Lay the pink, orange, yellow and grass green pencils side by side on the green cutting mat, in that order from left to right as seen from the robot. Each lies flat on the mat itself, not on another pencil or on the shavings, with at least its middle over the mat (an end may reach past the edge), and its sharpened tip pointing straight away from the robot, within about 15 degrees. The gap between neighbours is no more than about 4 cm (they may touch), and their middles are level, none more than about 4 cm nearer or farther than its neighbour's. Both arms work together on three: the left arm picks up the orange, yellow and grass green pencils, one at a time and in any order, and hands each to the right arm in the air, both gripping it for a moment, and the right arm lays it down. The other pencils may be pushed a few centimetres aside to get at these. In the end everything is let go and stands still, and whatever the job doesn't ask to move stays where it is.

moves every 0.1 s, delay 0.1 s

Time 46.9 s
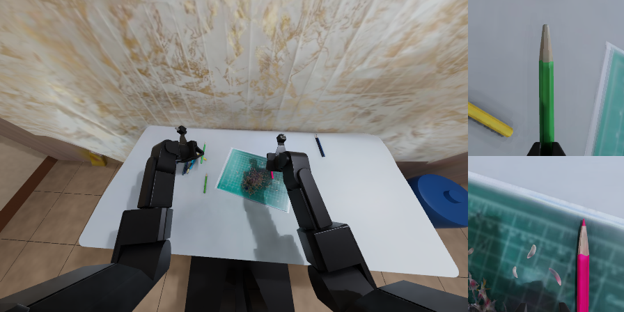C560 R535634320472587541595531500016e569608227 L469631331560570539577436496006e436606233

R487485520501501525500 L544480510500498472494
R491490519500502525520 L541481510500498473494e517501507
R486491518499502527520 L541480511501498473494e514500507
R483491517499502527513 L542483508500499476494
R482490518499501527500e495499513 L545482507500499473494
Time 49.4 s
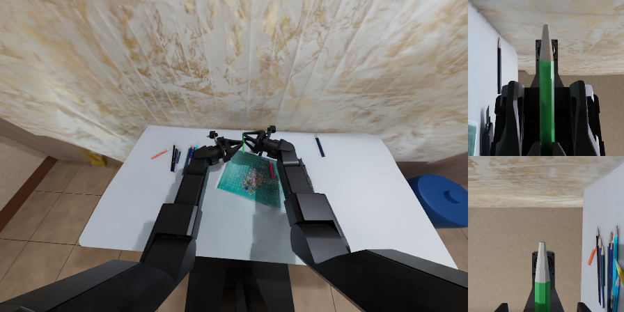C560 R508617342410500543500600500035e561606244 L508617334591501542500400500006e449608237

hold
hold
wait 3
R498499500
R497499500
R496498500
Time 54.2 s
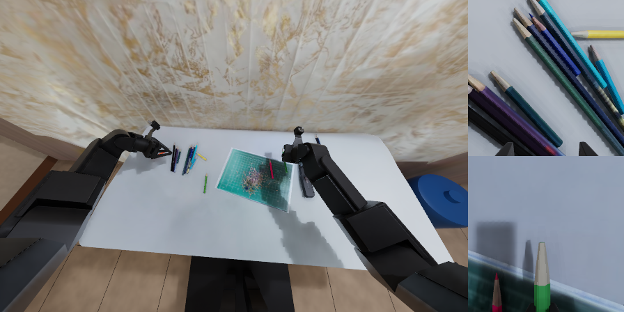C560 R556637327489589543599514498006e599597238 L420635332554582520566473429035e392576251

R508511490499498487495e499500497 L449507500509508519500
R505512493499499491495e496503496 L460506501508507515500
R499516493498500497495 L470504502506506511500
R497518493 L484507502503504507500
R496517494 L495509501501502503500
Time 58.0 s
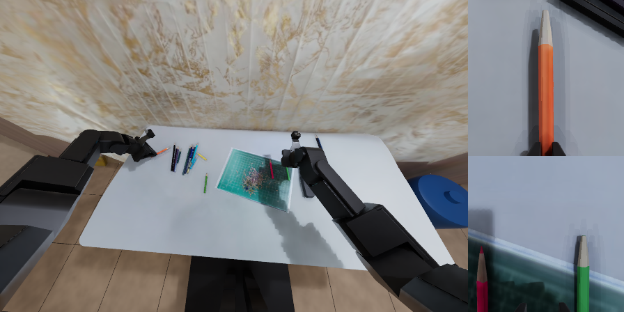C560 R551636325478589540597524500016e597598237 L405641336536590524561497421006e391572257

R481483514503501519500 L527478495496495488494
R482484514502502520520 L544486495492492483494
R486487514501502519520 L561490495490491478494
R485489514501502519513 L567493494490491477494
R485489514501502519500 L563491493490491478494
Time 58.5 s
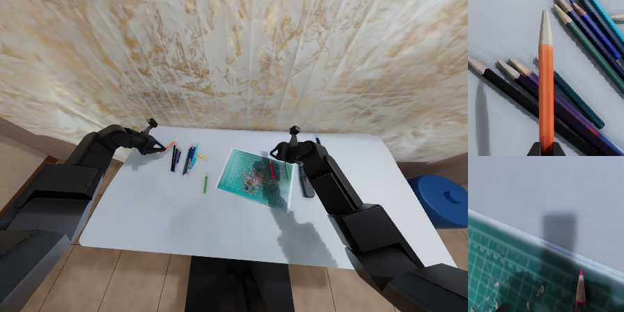C560 R539630329447574541582558501035e591600237 L428633336560578518568462437006e397580254

R485488514501502519500 L561488493491491478494
R486489514500502519500 L563486494491491477494
R485489514500502519500 L564486493491491476494
R485490514500502519500 L563486493491490477494
R484490514500502519500 L562485493491490477494e524520485
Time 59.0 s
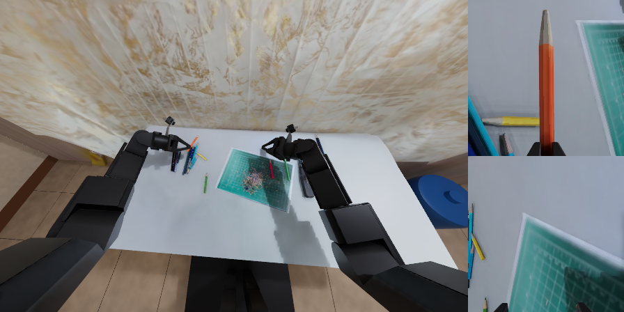C560 R528625333424550541556583501035e584603238 L459627336583551521555426462006e411592250

R485491514500502519500 L562483493491490476494e525519485
R485490514500502520500 L561486491491492478494
R485492513499502519500 L565485491491490476494
R484492513499502519500 L564485491490489475494
R483491513499501519500 L558483493490489476494
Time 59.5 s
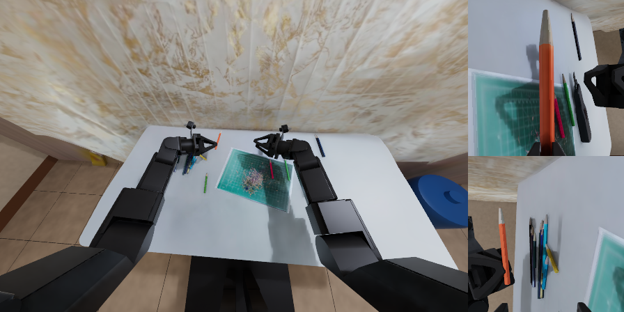C560 R519621337412523542526596501035e575605240 L487622335592524530529406484006e426601245

R485493512499501517500 L550485495492490479494
R488494511499501515500 L545485494493491480494
R490496509499501511500 L530490495494493485494
R489497508500501508500 L520493494495494490494
R490496506500501505500 L506495497498496494494
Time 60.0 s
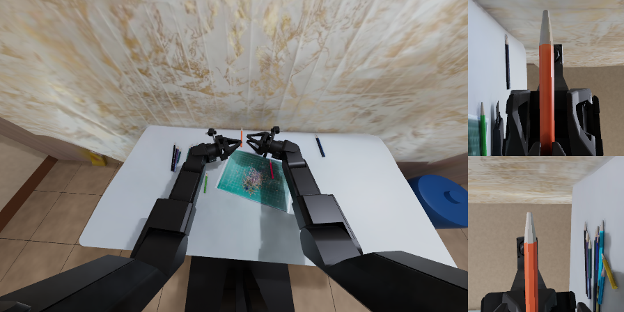C560 R511618340409502542502600500035e567606243 L508617335592503540504400500006e444607240

R490497505 L499496496500497496494
R493496504 L496499497
R493496504 L496500496e493499495
R496497503 L496500496e491499496
R498497503e507497505 L497502493
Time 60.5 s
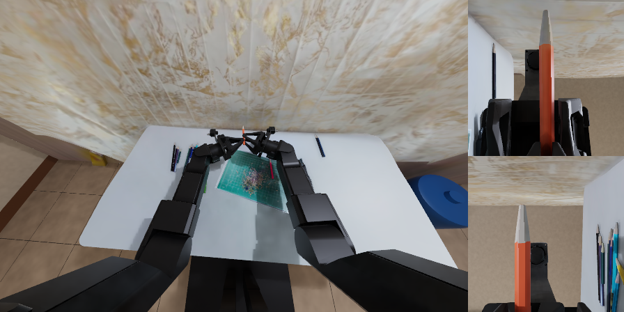C560 R507618341410500543500600500035e564606244 L509616335591500542500400500006e446607239

R500498503e508497505 L495501496
R502499502 L497499499
R506499504 L498498500
R505498504 L498498501
R505498503
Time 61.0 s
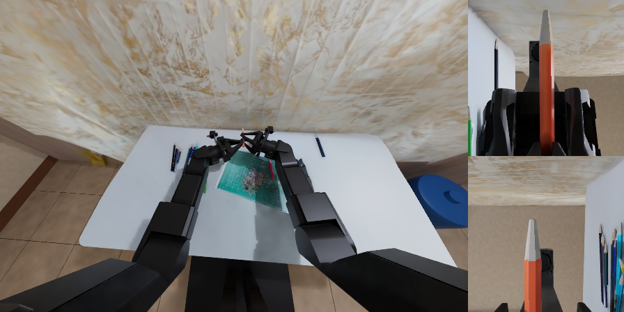C560 R506617341410499543499600500035e565606245 L508616334590500543500400500006e445607238

R503499501
hold
hold
hold
hold
R500497500500500500483
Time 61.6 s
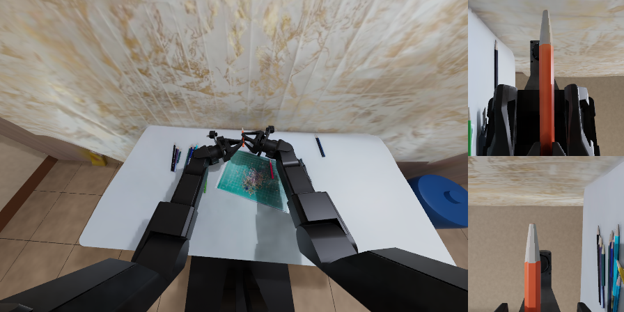C560 R507617341410500543500600500035e565606245 L508616334590500543500400500006e444607238

R500495500500500500483
R500494500501500500472
R500495500501500500484
R500498500500500500494
R500499500500500500495
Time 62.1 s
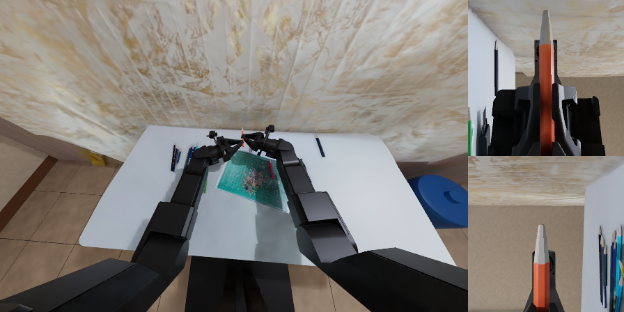C560 R507616341410500543500600500006e566606245 L508616334590500543500400500006e444607238

R501499500500500500495
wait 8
R502500500 L499499500500500500530
R503500500 L498499500500500500530
R516502498500500496495 L484501500498498504524
R525503495500500492495 L471503500496497507505e478497493
R529506491501500483495 L467506498494493515500
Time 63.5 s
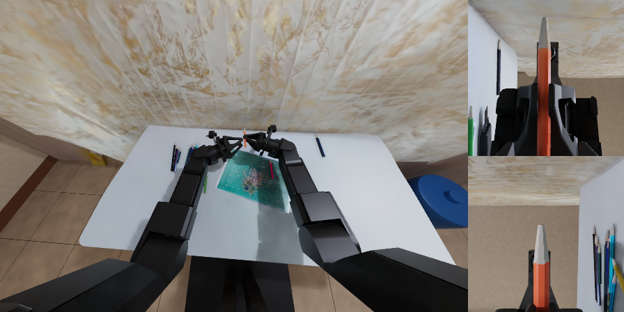C560 R514618341410510543510599499006e571605243 L502618335589509546507400506034e441607237

R524511486501500477495 L472512496491490520500
R518509483502499475495 L481507492491490521500
R514507482502498474495 L483505494491490522500
R515506483502498474495 L484502494492490522500
R515507483502498474495 L482504495491490522500
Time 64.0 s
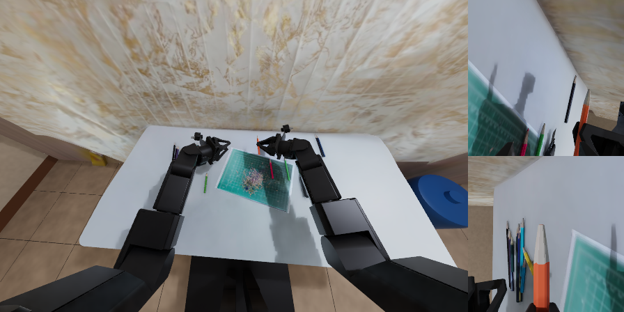C560 R527626335426551543556583498006e584603239 L489625334565551556541414531034e435606235

R514508483501498474495 L484505494491491521500
R513508482501498474495 L484504498491491521500
R512508482501498474495 L483502501491490522500
R512509481501498475495 L484497506493490522500
R511510481500497475495 L485499505493491522500
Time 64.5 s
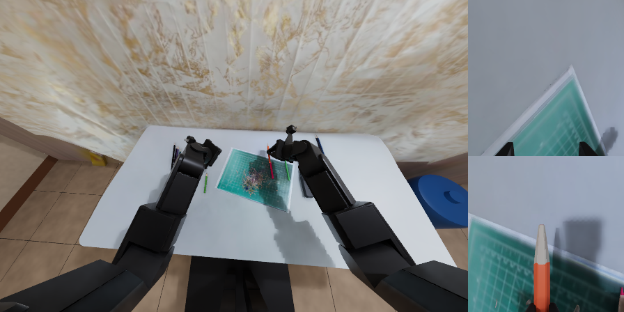C560 R538632329456578544587549498006e591600238 L480632330531580551559441556034e435604242

R513512481499498474495 L483503503491491522500
R511511483500498476495 L482506503490491523500
R509510485500497478495 L479510504489490524500e506485541
R507510487499498482495 L480511503489491523500e516490532
R504510491499498487495 L484514501488490521500
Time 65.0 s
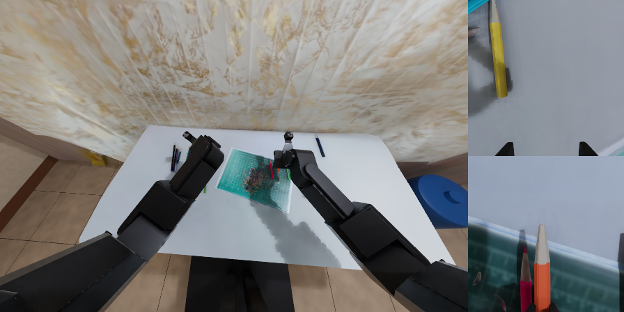C560 R547638321494590543600508498006e595598240 L467633330486591539563478575034e437600257

R501511496500499492495 L494517498488492515500
R501513497499499495495 L495519497489493511500
R500515498 L488514501494495510500
R499515498 L492514503496496504500e520504495
R498512497 L495510504498498502500e522506489
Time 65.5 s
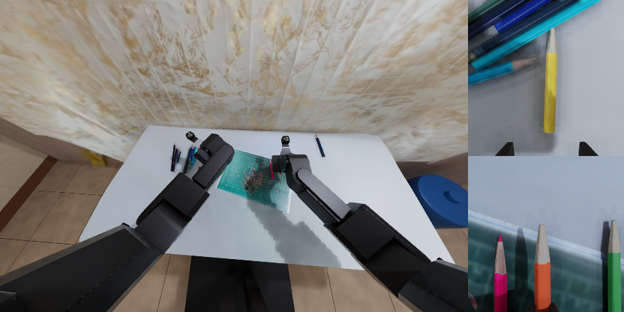C560 R549642321501590544600499499006e596598241 L463639330465590526558499581034e446600261

R496509497 L502512498498498499500
R495507497 L499514493497498500500
R495506496 L498513492497498500500
R494505496 L499507495e513504489
R494505496 L502507494e513504490
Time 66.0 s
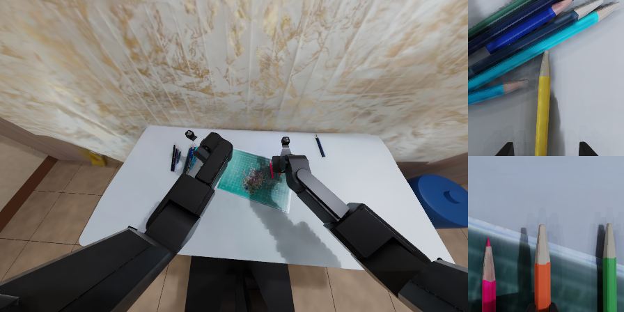C560 R550643321502590544600498499006e595598241 L462640333464590527557498582034e452602259

R494505496 L503508491497499499500
R494504496 L500507493
R496503497 L499505495
R498501499 L500505495
L500505495
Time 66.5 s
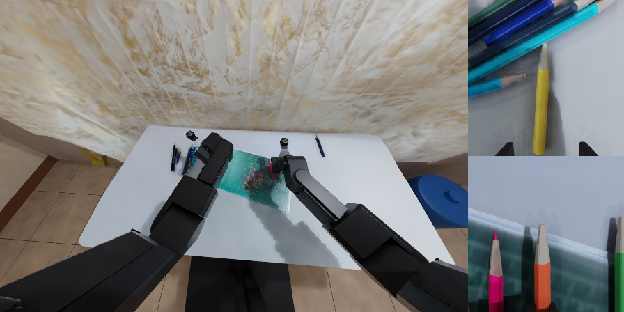C560 R549644320501590543600499500006e595598240 L463642331465590525557499582034e454602257

L499503497
hold
hold
hold
R500501500 L499501501500501500500
R500502500 L498503502500503500500
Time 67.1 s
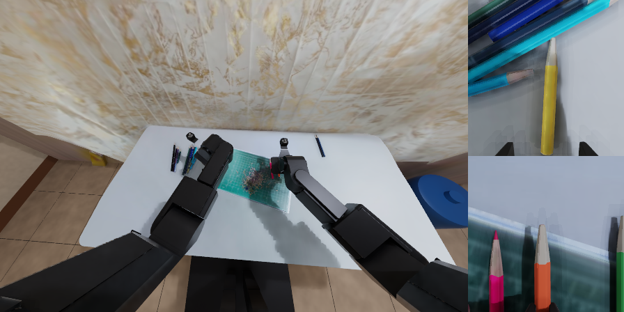C560 R548645320501590543600499500006e594598240 L463643331465590525558500582034e454603256

R500504500 L496507502500504500500
R500506500 L495511502500504499500e502503491
R501504499 L495510500e503502492
R501502498 L498509497
R501500499500501500514 L503506498
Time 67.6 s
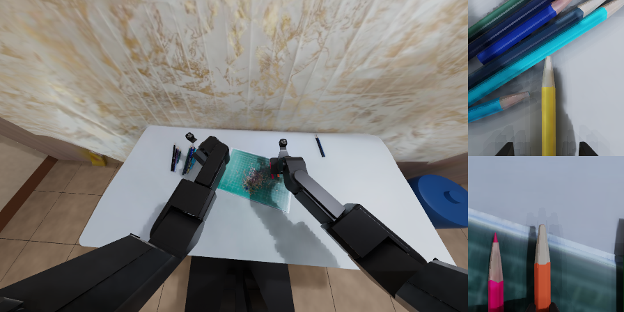C560 R548646320501590543600499500006e594599240 L461646332465590527562500578034e454603255

R501500499500501500511 L503506498
R501495499500500500509 L503506498
R501490500 L503506498
R501478501 L504504498
R500467504502500501500 L503504497
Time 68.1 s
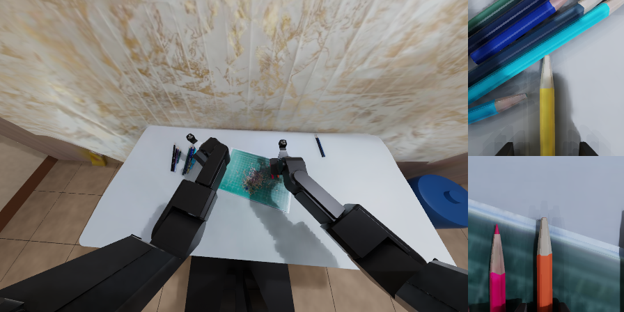C560 R547644318500592539600500499016e594599240 L461648333465590528562500579035e455604254

R497466508504499506500 L503504497498500499465
R496471513505500509500 L503504497498500499465
R494478513503501514500 L504499498499501499478
R491481514503501517500 L502492498
R491482515503502517500 L504480498500501498494
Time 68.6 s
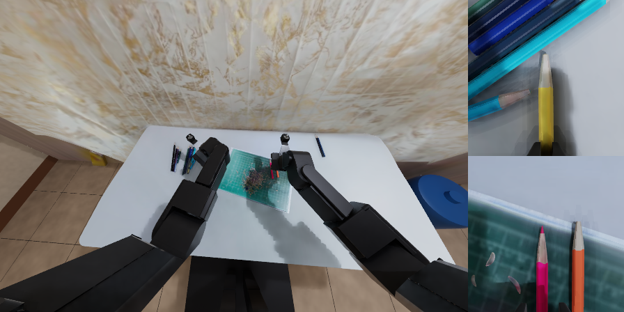C560 R543637321483590540598519500016e595598240 L462647331467591525562501579006e454604254

R488483513502502518500 L502470501501501499494
R487485512502501519520 L504469506507504494494
R490487512501502518520 L513472510510506488494e496503489
R493491511500503517513 L521474507512508481494e500506479
R491492511500502518500 L524482502512509476494
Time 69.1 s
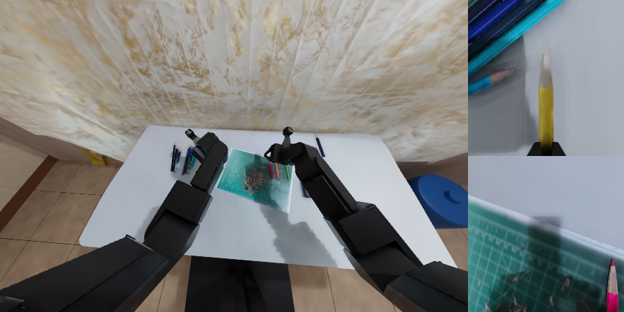C560 R533629327450576542584554501035e591600238 L468638332488593535569482571006e451605250

R492493510500502517500 L525480501514510476494
R493494511500502517500 L524478502514509476494
R492494511499502518500 L524477503514508476494
R492495511499502517500 L524478503513508476494e497503479
R492494512500502517500 L522479502512508476494e494502481
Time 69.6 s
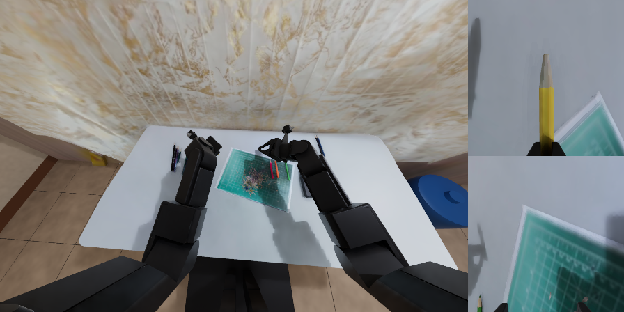C560 R526626330430558541564576501035e586602237 L482632332532581550564443552006e451608239

R491493512499502518500 L519480502513509478494
R492493513499502517500 L514483502512508479494
R491491515500502517500 L516485501511509479494
R491490515500502518500 L519487502510509478494
R491492514499502518500 L519493501509509478494e492499497
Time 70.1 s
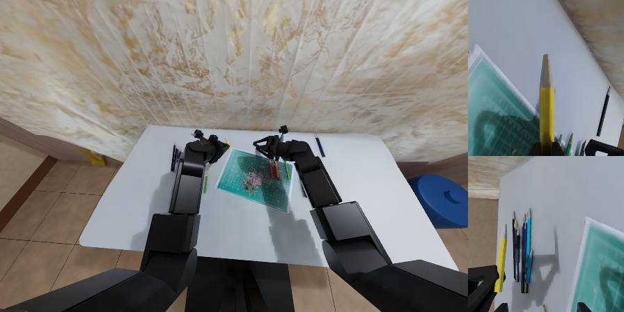C560 R518621335414529542532595501035e579605239 L496620334572542555537409521006e450609232

R491493513499501517500 L520495499508509478494e491499501
R491493513499501517500 L519499498508510481494
R492493513499502515500 L518497500507509482494
R492495512499502514500 L517497503505508483494
R492495509500501510500 L512493506504506487494e497497517
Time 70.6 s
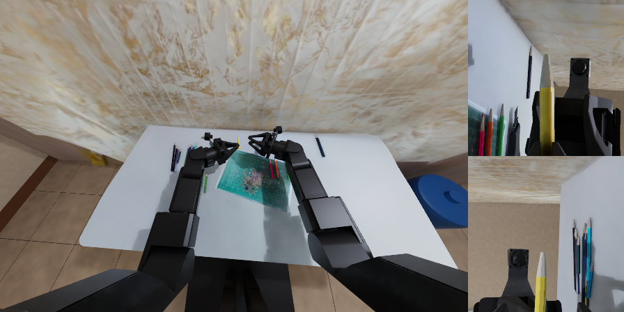C560 R513618338410505542506600501035e572606241 L505619331589510545509401505006e449608232

R492498508499501506500 L510490510504503491494e495497519
R492496506500501503500 L507491508504503496494
R492496505 L501496507
R493496504 L499494507
R493497504 L500491507
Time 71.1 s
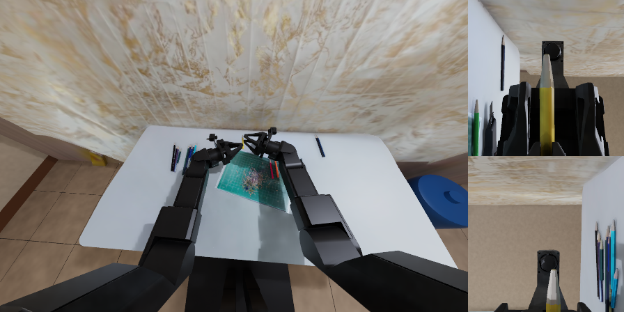C560 R508617340410500543500600499035e567606243 L508619332591502542501400503006e448608236

R496497504 L500490507e489497509
R498497503 L499492505e488497508
R500497503 L499498501
R500498503e504498504 L501498500
R500497503 L501497501
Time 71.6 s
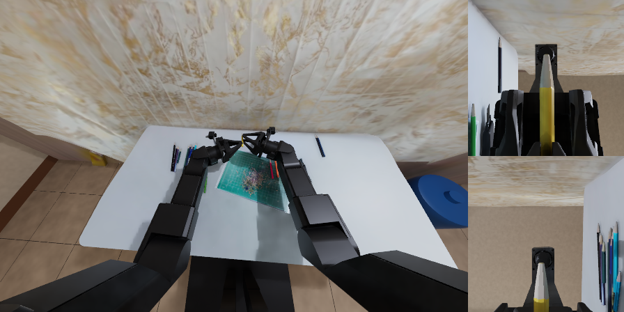C560 R507617340410500544500600499035e566606243 L507617333591501542501400501006e446607237

R501498502 L500497501
R504498503 L501498500
R504499502 L502498500
R503499501 L501498500
hold
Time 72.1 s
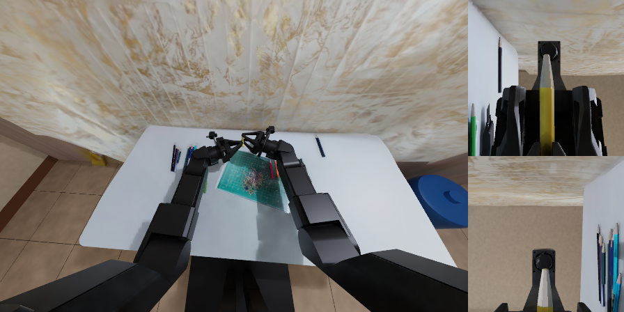C560 R507617340410501543501600500035e567606244 L508617333591501542501400501006e446607237

hold
hold
hold
R500499500500500501465
R500499500500500501465
R500499500500500500478
